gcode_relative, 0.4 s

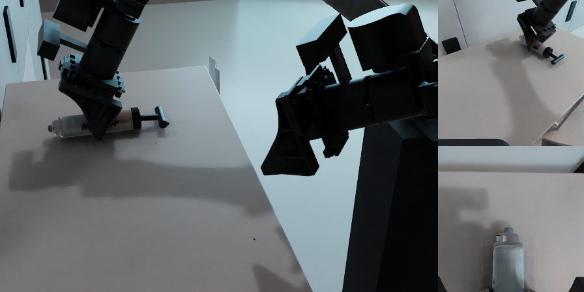R 554 -304 13, 48 0 -88, 0 -100 0, 48. L 331 -22 102, 71 -54 -44, -60 -80 0, 74. Camera 556 639 542, -18 -83 -52, -98 21 0

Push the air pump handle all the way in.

T1 G91 G1 X-12.4 Y1.8 Z25.2 A0.1 B0.0 C0.1 S74.0
